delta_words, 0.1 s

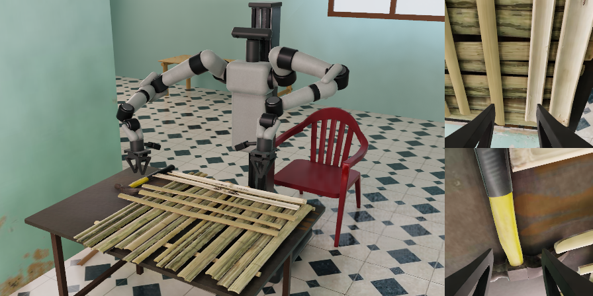R -342 764 1813, 3 99 -11, 74 -10 -67, 46. L 146 682 1597, -4 100 -8, 47 8 88, 39. Camera 831, 0 34 94, 100 0 0

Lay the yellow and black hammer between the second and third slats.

R left 5 away 3 tipaway 5 ccw 6 tipleft 1 open 1 L right 2 up 2 near 1 tipaway 4 tipright 2 open 1
